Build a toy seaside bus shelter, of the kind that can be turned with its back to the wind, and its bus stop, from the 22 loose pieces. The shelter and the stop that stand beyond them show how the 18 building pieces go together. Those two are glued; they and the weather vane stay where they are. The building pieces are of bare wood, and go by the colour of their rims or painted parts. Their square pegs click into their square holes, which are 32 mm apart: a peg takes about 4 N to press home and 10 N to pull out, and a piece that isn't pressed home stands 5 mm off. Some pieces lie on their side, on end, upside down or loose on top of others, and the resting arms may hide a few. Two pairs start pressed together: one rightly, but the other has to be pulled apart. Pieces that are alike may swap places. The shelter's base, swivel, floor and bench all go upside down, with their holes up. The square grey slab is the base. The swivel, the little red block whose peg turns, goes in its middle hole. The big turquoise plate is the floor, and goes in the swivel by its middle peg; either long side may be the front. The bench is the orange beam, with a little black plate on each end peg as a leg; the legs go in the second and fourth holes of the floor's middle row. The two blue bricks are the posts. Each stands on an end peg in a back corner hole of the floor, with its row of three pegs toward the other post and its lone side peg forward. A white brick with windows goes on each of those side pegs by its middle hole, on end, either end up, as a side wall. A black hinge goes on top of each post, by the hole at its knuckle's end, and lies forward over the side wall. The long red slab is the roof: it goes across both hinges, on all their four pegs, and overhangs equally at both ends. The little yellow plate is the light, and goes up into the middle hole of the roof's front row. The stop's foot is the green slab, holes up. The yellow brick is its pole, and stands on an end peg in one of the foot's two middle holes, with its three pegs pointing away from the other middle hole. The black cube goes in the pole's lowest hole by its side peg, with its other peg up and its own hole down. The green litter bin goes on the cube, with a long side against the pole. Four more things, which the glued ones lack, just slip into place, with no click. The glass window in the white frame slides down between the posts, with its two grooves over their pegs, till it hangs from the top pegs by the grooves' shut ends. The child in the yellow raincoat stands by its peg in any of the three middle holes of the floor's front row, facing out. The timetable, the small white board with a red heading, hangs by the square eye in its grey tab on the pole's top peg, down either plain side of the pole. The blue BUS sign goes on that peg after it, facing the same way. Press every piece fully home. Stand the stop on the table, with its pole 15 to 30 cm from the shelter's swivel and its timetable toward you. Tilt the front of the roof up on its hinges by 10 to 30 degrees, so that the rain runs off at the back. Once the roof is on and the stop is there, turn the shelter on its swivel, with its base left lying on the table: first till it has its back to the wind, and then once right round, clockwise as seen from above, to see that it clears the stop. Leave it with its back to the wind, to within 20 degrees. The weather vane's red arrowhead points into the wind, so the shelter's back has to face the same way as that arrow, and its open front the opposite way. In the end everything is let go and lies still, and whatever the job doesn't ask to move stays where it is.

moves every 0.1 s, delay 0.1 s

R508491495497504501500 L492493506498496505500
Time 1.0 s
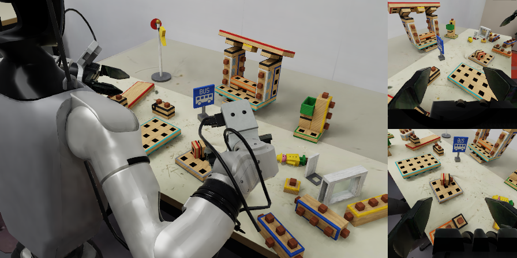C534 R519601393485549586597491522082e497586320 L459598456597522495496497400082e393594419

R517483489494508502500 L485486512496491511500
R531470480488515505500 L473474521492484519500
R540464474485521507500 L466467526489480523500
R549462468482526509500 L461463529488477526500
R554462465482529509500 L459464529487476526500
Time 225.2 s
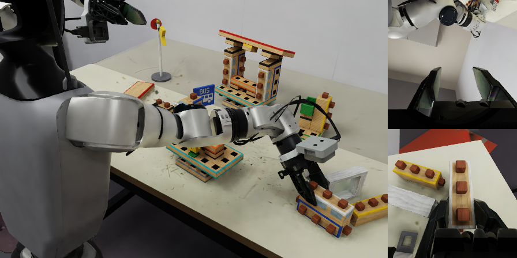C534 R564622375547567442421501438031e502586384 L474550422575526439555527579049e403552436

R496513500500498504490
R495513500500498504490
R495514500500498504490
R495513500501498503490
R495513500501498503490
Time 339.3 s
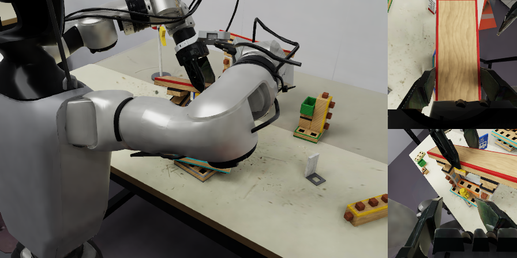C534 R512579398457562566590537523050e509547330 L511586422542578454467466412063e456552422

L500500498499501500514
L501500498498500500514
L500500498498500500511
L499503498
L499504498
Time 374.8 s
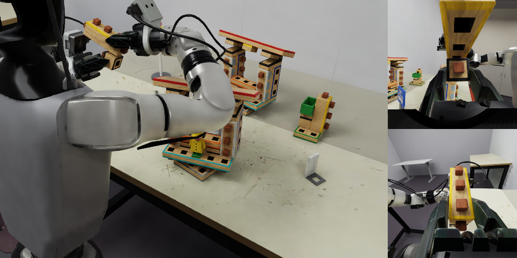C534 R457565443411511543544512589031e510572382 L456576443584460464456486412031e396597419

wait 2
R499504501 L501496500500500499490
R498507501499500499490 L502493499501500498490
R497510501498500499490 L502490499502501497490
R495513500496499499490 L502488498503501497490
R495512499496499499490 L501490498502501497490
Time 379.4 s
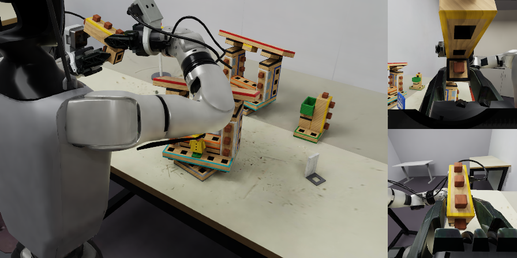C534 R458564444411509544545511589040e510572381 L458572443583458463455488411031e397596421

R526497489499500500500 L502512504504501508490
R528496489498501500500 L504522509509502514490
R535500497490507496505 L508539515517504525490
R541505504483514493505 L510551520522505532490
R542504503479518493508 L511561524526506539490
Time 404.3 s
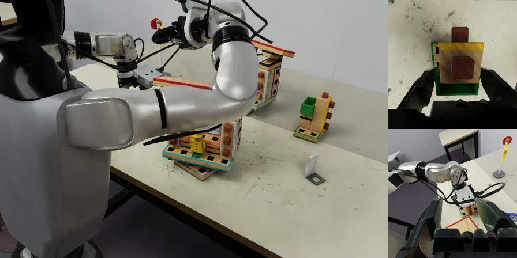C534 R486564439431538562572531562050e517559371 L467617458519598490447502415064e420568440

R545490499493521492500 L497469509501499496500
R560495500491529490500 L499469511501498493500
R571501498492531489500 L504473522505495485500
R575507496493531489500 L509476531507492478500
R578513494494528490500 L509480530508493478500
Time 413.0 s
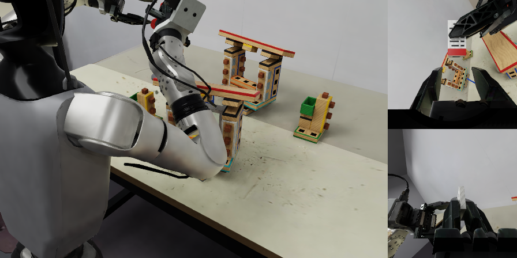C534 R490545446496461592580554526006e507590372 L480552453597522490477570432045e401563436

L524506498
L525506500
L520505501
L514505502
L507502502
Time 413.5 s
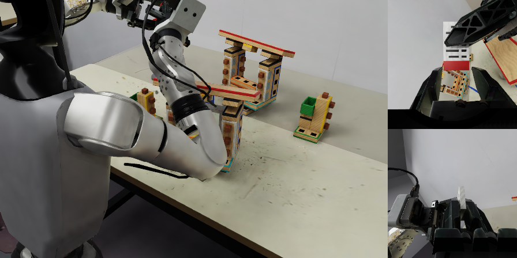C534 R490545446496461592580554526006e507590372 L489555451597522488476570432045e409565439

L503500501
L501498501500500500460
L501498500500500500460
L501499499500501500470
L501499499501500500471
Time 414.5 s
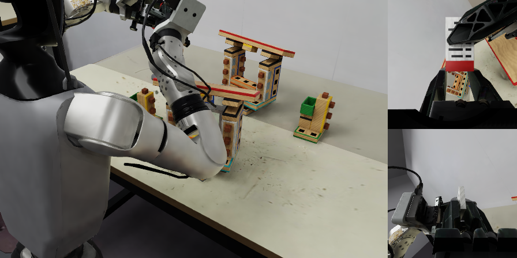C534 R490545446497461592580554526006e507590372 L491555452597522489477570432030e410565439

hold
R500500499500500500514
R500500500500500500511
R500500500500500500507
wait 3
R501505489
R502510479
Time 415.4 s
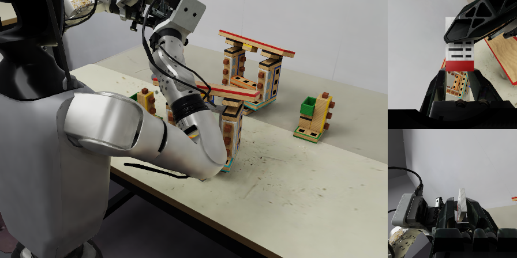C534 R490545446497461592580554526016e507590370 L491555451597522488476570433030e410565439

R503513468500500494500
R503512464501501489500
R507517461500503474500 L497492501508500504490
R510522459499505462500 L494484501515501508490
R513528458499507452519 L490486504527501516490
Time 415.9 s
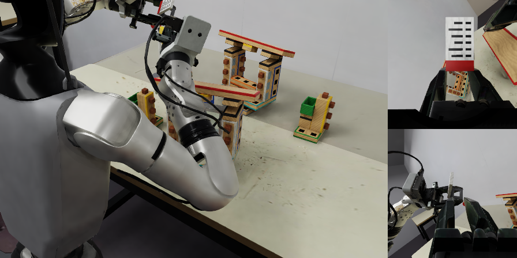C534 R494554431493465593590538521016e510591352 L490552451596524489475573437030e410563439

R513532458500507449519 L488492506534501522490
R514536458501507447525 L485502507540502526490
R516540458501507446516 L484512509542502527490
R516546460501506447509 L483525510544502528490
R516549462500506448500 L484531509545503528490
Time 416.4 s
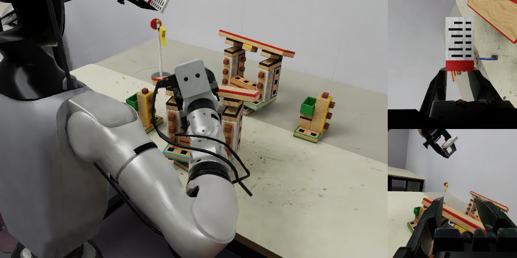C534 R501573412482480596594466510048e504584325 L485548451585553508449585486030e412553439

R514548467499505456500 L485543507545504528490
R511546471497504463500e477517493 L485550507545503528490
R508537478497503474500e482517498 L485561506545503527490
R506532483497503481500 L486567505544504526490
R503520489497502490500 L487568504540504522490
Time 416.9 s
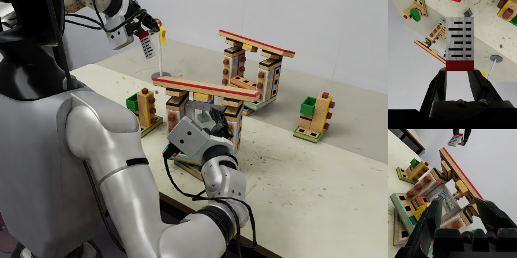C534 R506591400481491598560420505049e494590320 L478568453561565545421548538030e408554438

R502510494498501496500 L489565504537504519490
R501502497 L491556504528503514490e505536504
R501502497 L493547506522502510490e504535502
R501502498 L495533508515501505490
R501502498 L497524509510500503490
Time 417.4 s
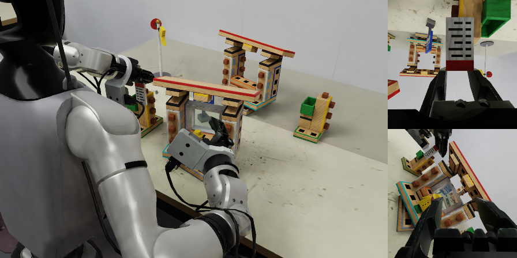C534 R507594398481494598554416506049e493591320 L474596454550554568417508555030e408567439

R501501498 L497514507505500501490
L498508503
L499504501
L499504500
L498504500
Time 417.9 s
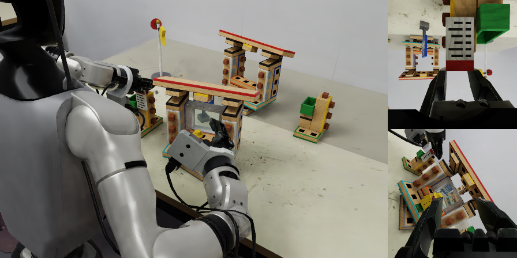C534 R507595398481495598555417506049e493591320 L474600456550549571417503556030e408570439

L498504499
L499502499
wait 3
L499501501
L498501504
L498501504
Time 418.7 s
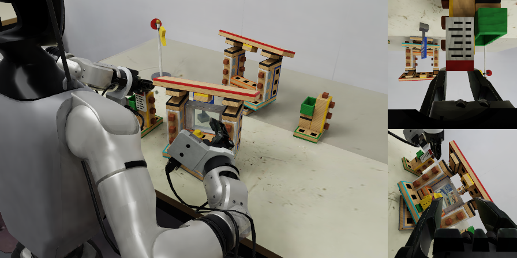C534 R507594398481494598555417506049e493591320 L473601456550550571417503556030e408570439

L499501503
L499502501
L499503501
L500503500
L500502501
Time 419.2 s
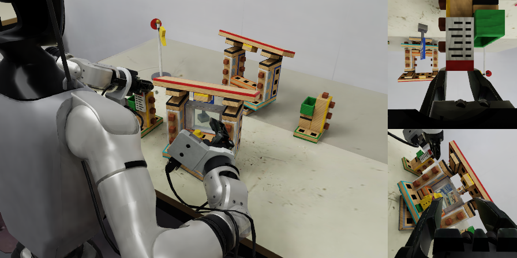C534 R507594398481494598555417506049e493591320 L473601457550550571417503556030e408570438

L500502501
L500502501
L500502501
L500503501
L499503500
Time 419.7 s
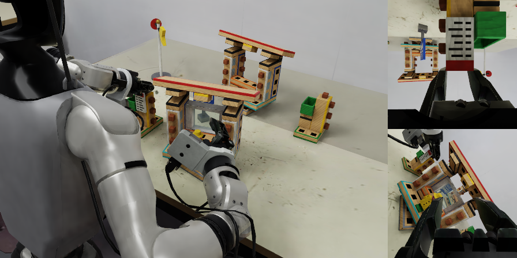C534 R507594398481494598555417506049e493591320 L473602457550549571417503556030e408571438

L499504500
L499504500
L499503500
hold
hold
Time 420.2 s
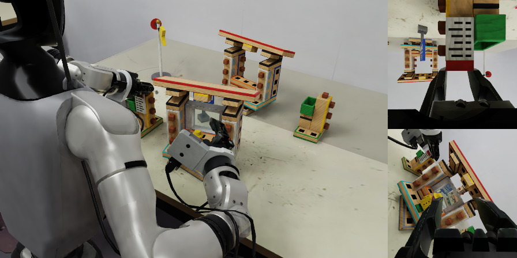C534 R507594398481494598555417506049e493591320 L473603457550549571417503556030e408571438

hold
L500502500
L500503499501501501490
L500503499
hold
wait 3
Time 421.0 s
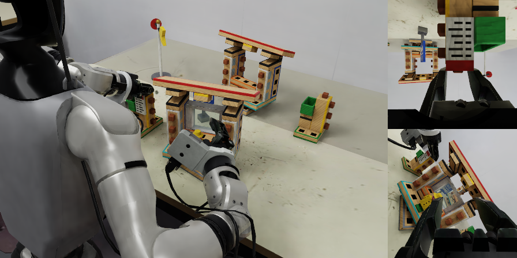C534 R507594398481494598555417506049e493591320 L473604457550549571417502556030e408572438

L500500500500500500514
L500500500500500500514
L500500500500500500511
hold
hold
hold
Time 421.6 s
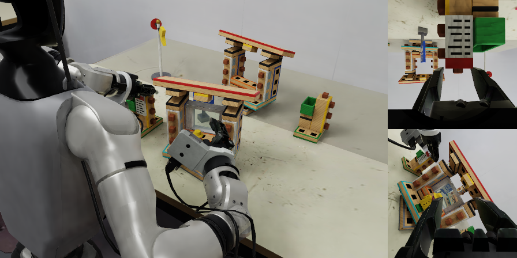C534 R507594398481494598555417506049e493591320 L473604457550549571417502556042e407571438

hold
L494494493499499499500
L488487486
L479480494494493497500
L474477505490487495500
L473477526482480488500
L475479538477477480500
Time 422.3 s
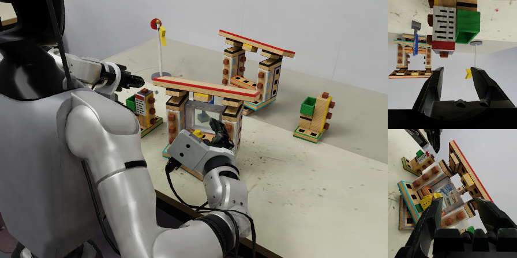C534 R507594398481494598555417506049e493591320 L465597457544552573412508547042e402566437

L482477543473476470500
L490473541473476462500
L498469537475478456495
L502468535478479454495
L503468533481480453494
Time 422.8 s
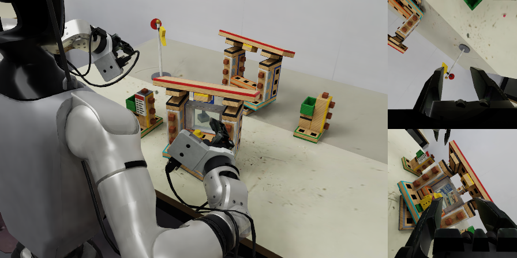C534 R507594398481494598555417506049e493591320 L459588472545559567416554509040e395559433

L503467532482480452500
L502471531482480452494
L501473531482479452500
L500480530480478453495e510523507
L500486528479477454500e514528508
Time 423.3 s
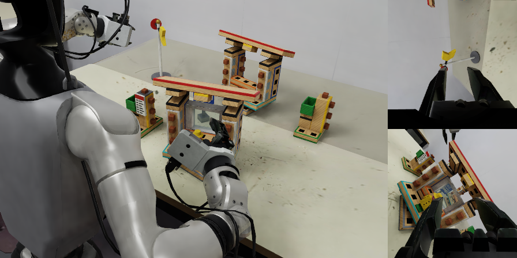C534 R507594398481494598555417506049e493591320 L462577487562540567480591465030e397563434

L502494525477477457500
L503499522476477460500
L511515511471481466500
L517525504469483471500
L529533490466488478500
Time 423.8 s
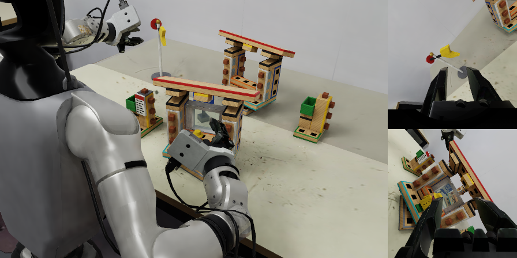C534 R507594398481494598555417506049e493591320 L467582494560533573544563436028e407577437

L538534480465491482500
L543533467467497490500
L544531459470501495500
L542526453475506500500
L540523450478509503500
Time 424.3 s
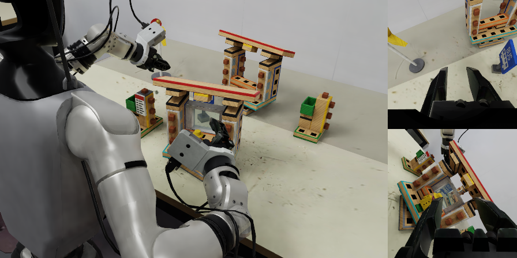C534 R507594398481494598555417506049e493591320 L483597484562553558558519421028e424584436

L534518454484511505500
L530515458487511505500
L522512472492509504500
L519510482496507503500
L512504491499504501500
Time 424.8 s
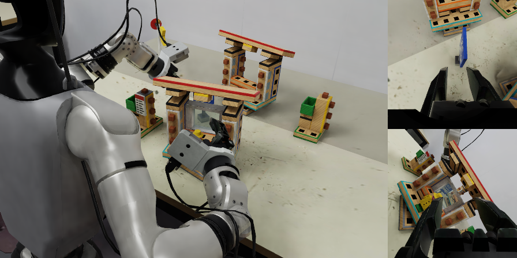C534 R507594398481494598555417506049e493591320 L498608465563570533547500412028e436585432

L509498495
L505493499
L504493498
L505493498502502499500
L505493498502502499500
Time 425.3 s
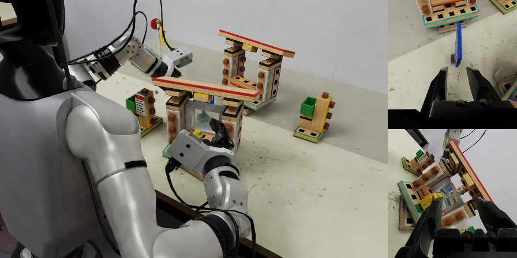C534 R507594398481494598555417506049e493591320 L499609463563571531545498411028e437585432

L504495498
L502497499
L502498499
L501498499
hold
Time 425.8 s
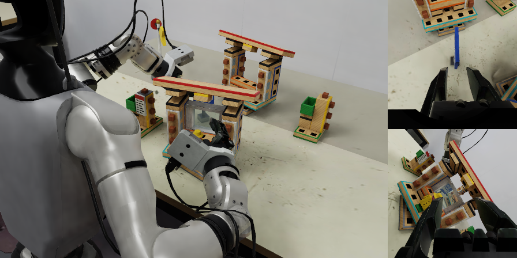C534 R507594398481494598555417506049e493591320 L500608463564570531544500410028e437584432

hold
hold
hold
L505507502
L511513505
L514518508
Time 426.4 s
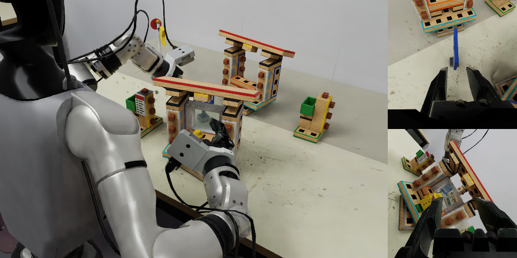C534 R507594398481494598555417506049e493591320 L502609463564570530544499410028e438584432

L513520510
L510516509
L507512508
L503507505
L501504503
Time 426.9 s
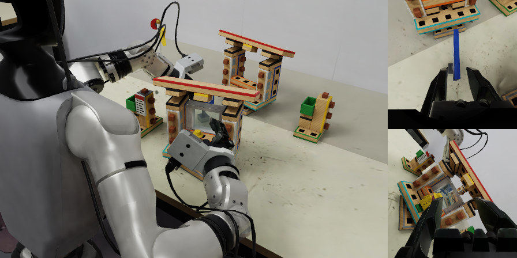C534 R507594398481494598555417506049e493591320 L507615465564570530544498410028e443582431

L500501502501501501472
L500501501501501501472
L499501501501501501486
L499501502501500500495
L499501501501500500495
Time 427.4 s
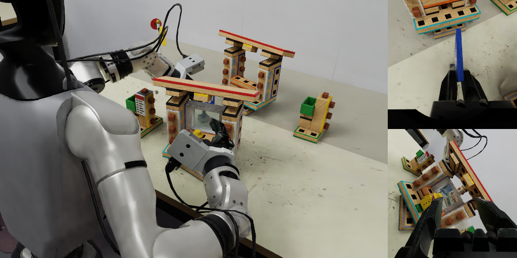C534 R507594398481494598555417506049e493591320 L507615465564570530543499410006e443581430

L499501501501500500495
hold
hold
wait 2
R499490506497498507500 L501489500500501499495
R498479512493496513500 L502477501501503499495
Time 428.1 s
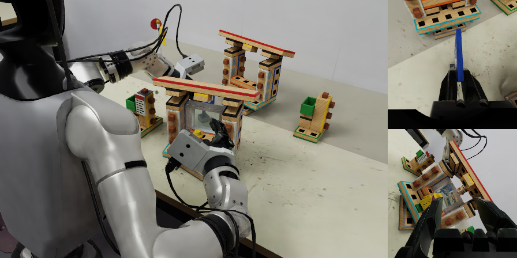C534 R507594398481495598556417506049e493590320 L507615466565570531543500410006e443581431

R489475519489495521500 L506458501504512495495
R483477523487495526500 L512444501507521490495
R469490523487494529500 L506445496509529490494
R459501522488493530500 L500450491509534492494
R448516519489493527500 L483459486508536497494
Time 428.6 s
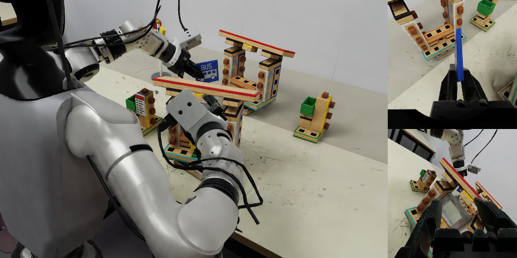C534 R502585406474503597574437522049e501580320 L509598468576562521524504403006e440574435

R441526518489492523500 L472463482506538500494
R441534517489492516500 L455472480503536505494
R443537517488492510500 L446476479500535508494
R451536515487493504500 L440482481498529509494
R456534514487494501500 L441485482496525508494
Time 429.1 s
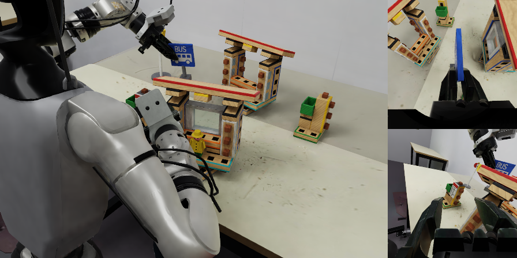C534 R479594415463506593587468537049e501591328 L493583463576563484471510405006e427565440

R468529510490495498500 L448492484495519507494
R475524508492497497500 L456498486494515505494
R487515504496498497500 L471506490495509503494
R492507502 L484510494496505500494
R497502500 L495505496498503498494
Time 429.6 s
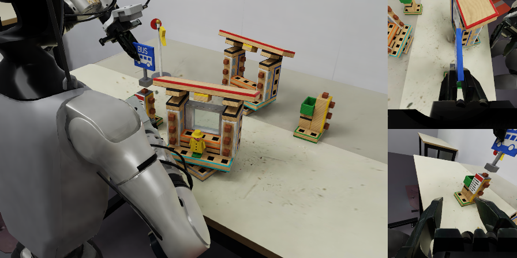C534 R466606420457519588585475546049e499599336 L470583457559571461445500416006e415562440

R497499500 L500498499499501497494e496496499
R497497500 L502494500499500497494e498494499
R497498500 L501496500498499497494
R497498500 L501497501498498497494
R497498500 L502495501498498497494
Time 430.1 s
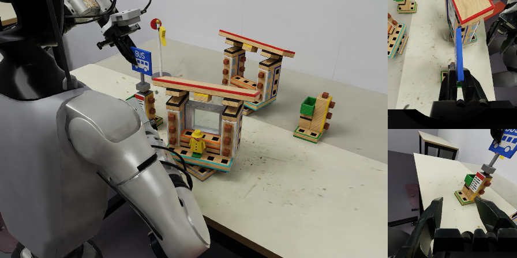C534 R466606420457520588584474547049e499599336 L469584456558571459443499418006e414562440

R498498500 L502496501
R499498500 L501497501
L501497500
hold
hold
